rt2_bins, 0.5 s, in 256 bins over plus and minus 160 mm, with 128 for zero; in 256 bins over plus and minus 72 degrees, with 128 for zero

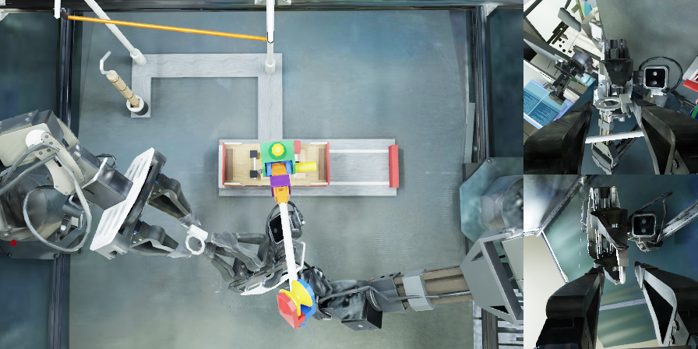R -50 85 268, 47 77 42, -39 61 -69, 29. L -40 113 285, -54 -60 -58, 79 -13 -60, 37. Camera -3 4 857, 8 2 -100, 1 -100 -2

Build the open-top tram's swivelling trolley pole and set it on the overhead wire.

0 130 131 130 128 128 128 125 128 128 128 128 128 128 255
